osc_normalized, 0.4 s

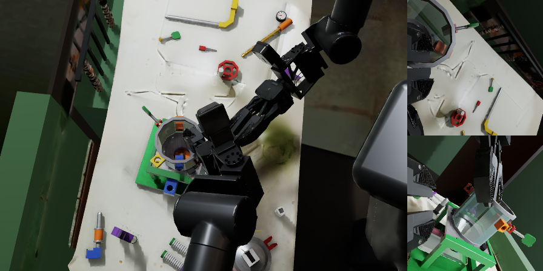R 308 -107 131, 50 85 -17, 54 -46 -70, 20. L 391 -86 192, 48 -51 -71, -73 -68 -1, 8. Camera 304 198 1105, 8 -29 -96, -97 -26 0

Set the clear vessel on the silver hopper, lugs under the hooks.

[0.000, 0.000, 0.000, 0.000, 0.000, 0.000, 0.49, -0.022, 0.023, -0.005, -0.004, 0.000, -0.148, 1.00]
